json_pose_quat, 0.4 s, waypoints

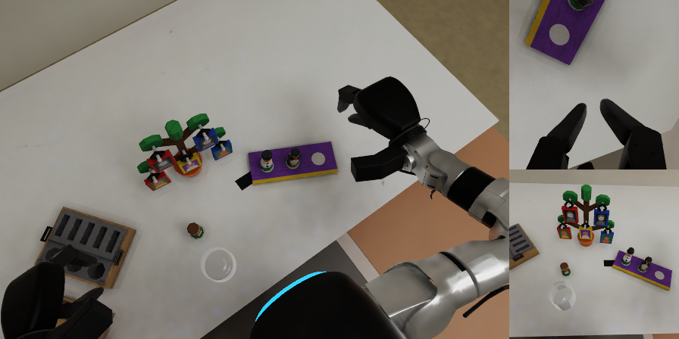R 304 -327 117, 41 -9 -91, 91 15 40, 17, tips -4 85 145, 2 120 142, -47 55 75. L 291 258 121, -2 -33 -94, 96 -29 8, 39, tips 12 77 135, 14 134 133, 55 59 66. Camera 116 21 765, 28 -17 -95, -54 -84 -1
{"right": {"position": [0.304, -0.327, 0.117], "rotation": [0.190, 0.644, 0.734, 0.103], "gripper": 0.017, "thumb": [-0.004, 0.085, 0.145], "index": [0.002, 0.120, 0.142], "middle": [-0.047, 0.055, 0.075]}, "left": {"position": [0.291, 0.258, 0.121], "rotation": [0.129, 0.794, 0.584, -0.109], "gripper": 0.039, "thumb": [0.012, 0.077, 0.135], "index": [0.014, 0.134, 0.133], "middle": [0.055, 0.059, 0.066]}}

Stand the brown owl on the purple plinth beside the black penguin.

{"right": {"position": [0.306, -0.331, 0.123], "rotation": [0.226, 0.644, 0.725, 0.092], "gripper": 0.015, "thumb": [-0.004, 0.084, 0.145]}, "left": {"position": [0.299, 0.322, 0.118], "rotation": [0.102, 0.743, 0.642, 0.161], "gripper": 0.047, "thumb": [0.012, 0.078, 0.135], "index": [0.014, 0.133, 0.133]}}
